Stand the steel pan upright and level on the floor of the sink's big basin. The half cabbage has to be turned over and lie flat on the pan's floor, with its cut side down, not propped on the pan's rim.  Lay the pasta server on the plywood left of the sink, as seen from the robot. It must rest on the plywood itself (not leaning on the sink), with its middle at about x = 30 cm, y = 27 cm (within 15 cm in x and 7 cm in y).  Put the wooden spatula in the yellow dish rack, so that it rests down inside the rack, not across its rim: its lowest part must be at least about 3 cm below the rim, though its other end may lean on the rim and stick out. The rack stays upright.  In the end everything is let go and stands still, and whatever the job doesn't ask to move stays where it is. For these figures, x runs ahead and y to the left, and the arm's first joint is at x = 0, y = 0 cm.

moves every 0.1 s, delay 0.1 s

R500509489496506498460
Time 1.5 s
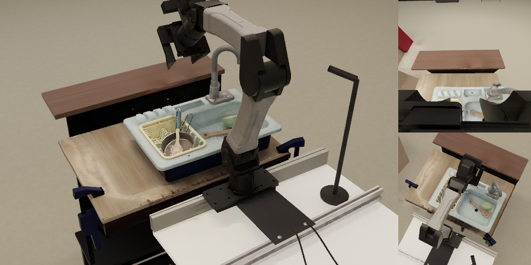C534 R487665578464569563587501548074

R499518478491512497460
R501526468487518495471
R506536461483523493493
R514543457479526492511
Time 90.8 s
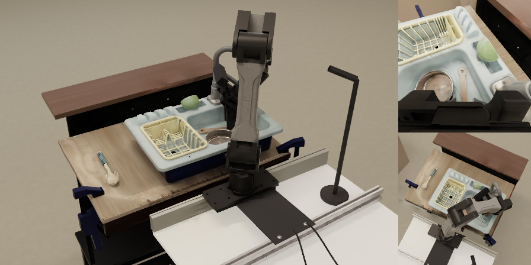C534 R522716576437578493490501600045

R497505499499500500500
R498504497498499500500
R499502497
R499501498
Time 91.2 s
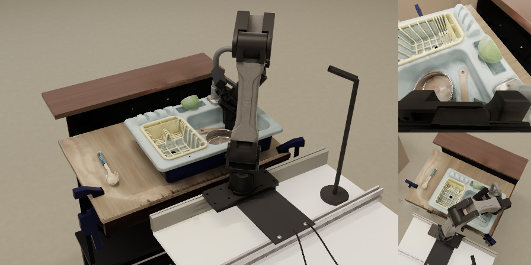C534 R521717575437578492490502599045

hold
hold
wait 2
R500500499500500500460
R500500499500500500460
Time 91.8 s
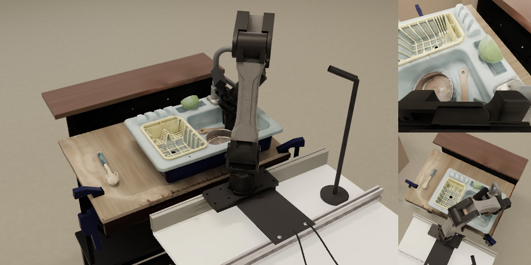C534 R521717575437577492490502599039

R500500499500500500467
R501499499500500500483
R501500499500500500483
R500500500500500500483
R501500500
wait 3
R501492497501500501490
R502484494500500503490
R503473492
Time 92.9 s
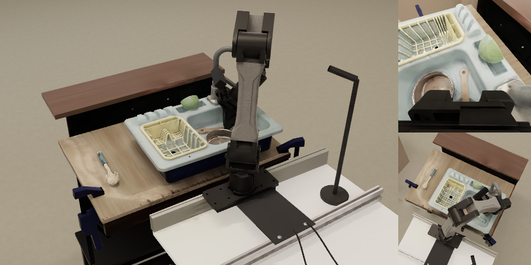C534 R521717575437577492490502599018

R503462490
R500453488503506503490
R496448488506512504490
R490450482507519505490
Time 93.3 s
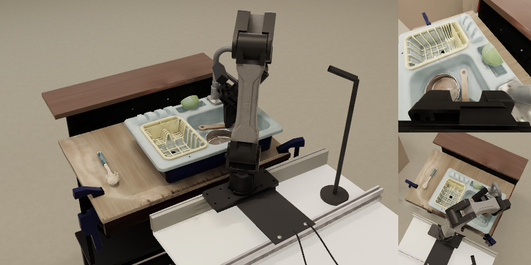C534 R521710572436576493491502600018

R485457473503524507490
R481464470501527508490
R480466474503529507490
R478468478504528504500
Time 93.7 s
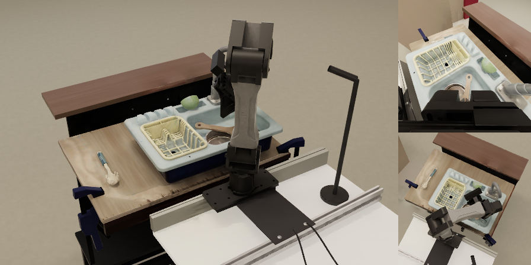C534 R517698562433573511512497599001

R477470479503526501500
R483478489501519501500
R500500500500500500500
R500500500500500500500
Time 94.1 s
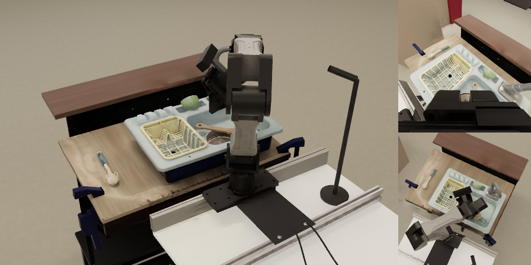C534 R509690554434571526529491595000

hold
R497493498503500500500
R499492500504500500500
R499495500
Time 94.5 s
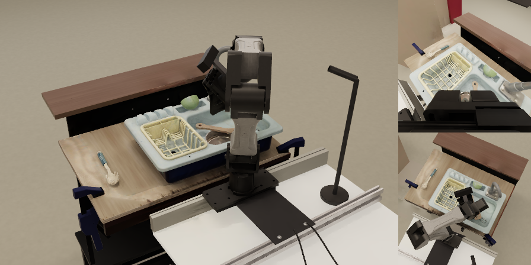C534 R510691555434571525529493596000

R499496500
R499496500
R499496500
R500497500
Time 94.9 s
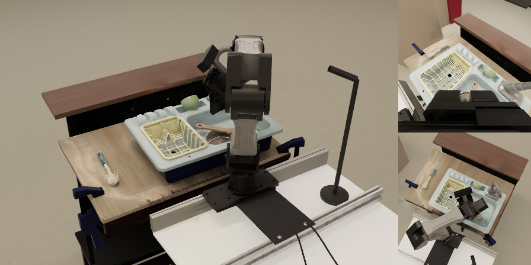C534 R509691555434571526529492595000

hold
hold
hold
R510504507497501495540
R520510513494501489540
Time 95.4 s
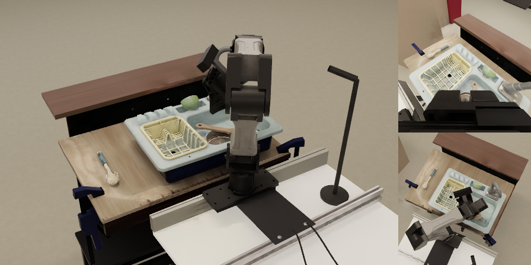C534 R509690554434571526529492595003

R530515519491501484535
R535516521492501482514
R535513518494500482500
R532512514495500484500
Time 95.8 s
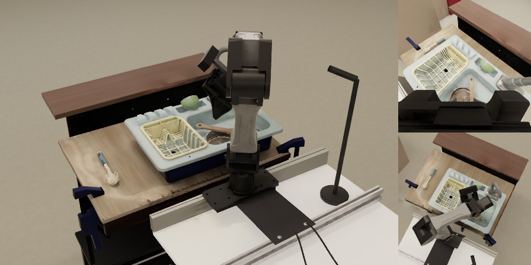C534 R514695559442579520529497596043

R527511512495500486500
R524511510495500488500
R521509509496500489500
R516507508498500491500
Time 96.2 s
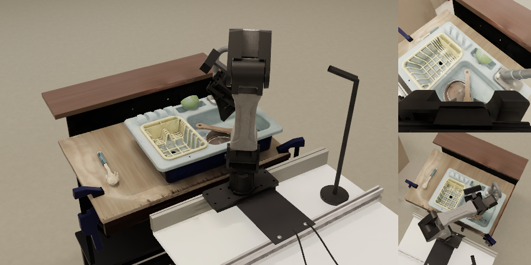C534 R520698562450585516530500596043

R511507507500499493500
R507507507501499495500
R505509508501499496500
R504511508501500496500
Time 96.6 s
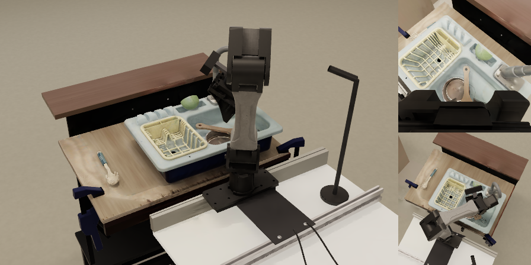C534 R521700563453587515530500595043

R504511507500500496500
R504511504499500496500
R505510503499500497500
R505509502499500497500
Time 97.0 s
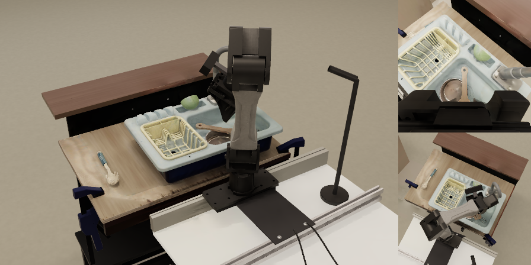C534 R521700564453587516530498596043

R505509501498500497500
R505508501498500497500
R505507501499500497500
R503504501
